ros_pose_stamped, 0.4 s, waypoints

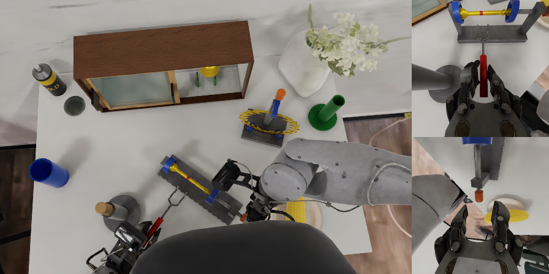R 236 -109 118, -25 23 -94, 71 -62 -34, 55. L 221 145 56, 67 -57 -49, -64 -77 1, 16. Camera 188 12 975, 28 -3 -96, -9 -100 0
right_pose: {position: {x: 0.2363, y: -0.1092, z: 0.1178}, orientation: {x: -0.897, y: -0.408, z: 0.069, w: 0.158}}
right_gripper: {position: 0.0550}
left_pose: {position: {x: 0.2214, y: 0.1448, z: 0.0556}, orientation: {x: 0.810, y: -0.293, z: 0.475, w: 0.177}}
left_gripper: {position: 0.0156}

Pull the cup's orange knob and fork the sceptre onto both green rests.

right_pose: {position: {x: 0.2317, y: -0.1053, z: 0.1017}, orientation: {x: -0.894, y: -0.396, z: 0.041, w: 0.203}}
right_gripper: {position: 0.0553}
left_pose: {position: {x: 0.2364, y: 0.1348, z: 0.0556}, orientation: {x: 0.816, y: -0.298, z: 0.465, w: 0.168}}
left_gripper: {position: 0.0000}
